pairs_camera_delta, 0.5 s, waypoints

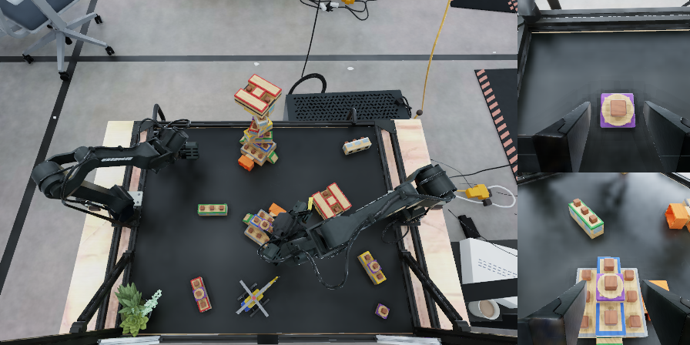R 38 158 907, -64 -16 75, 57 -75 33, 45. L -301 -89 1116, -1 -26 97, 100 -1 1, 45. Camera 1010, 0 -41 -91

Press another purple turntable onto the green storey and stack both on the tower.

R: grip=+1 | L: position x=+0 y=+2 z=+18 rotation rx=+0.0 ry=+0.1 rz=+0.0 grip=+1
